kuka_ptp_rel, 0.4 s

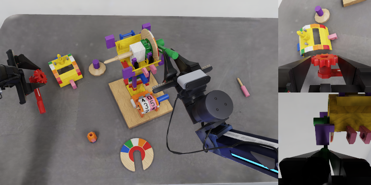R joints 32 86 33 68 7 -2, 376 -89 280, 88 42 23, -43 90 1, 18. L joints 18 98 71 -37 36 -95, 408 320 118, 48 -46 -75, -87 -35 -34, 53. Camera 8 -2 700, 51 -2 -86, 0 -100 2

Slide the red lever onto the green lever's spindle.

R: GRIP(0.0)
L: PTP_REL {A1 -1.96, A2 -4.26, A3 -6.20, A4 6.11, A5 -0.23, A6 11.37}
L: GRIP(11.2)
